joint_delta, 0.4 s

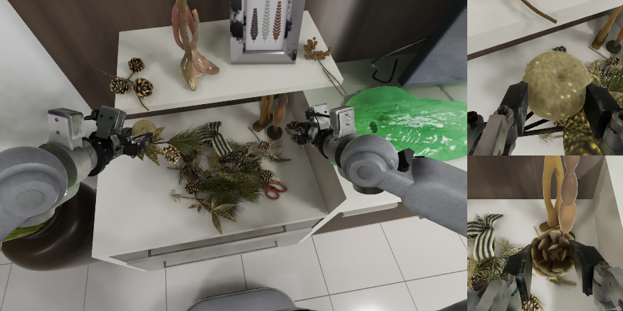R joints 74 13 -101 128 125 -27 44, 528 -238 287, 75 14 -65, 19 -98 0, 38. L joints -73 -21 82 -123 -133 42 -35, 504 164 385, 68 -33 -65, -43 -90 1, 44. Camera 126 0 902, 48 -7 -88, -15 -99 0

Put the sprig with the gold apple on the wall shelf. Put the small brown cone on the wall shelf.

R554503535493573447531462 L170433781551426501582456
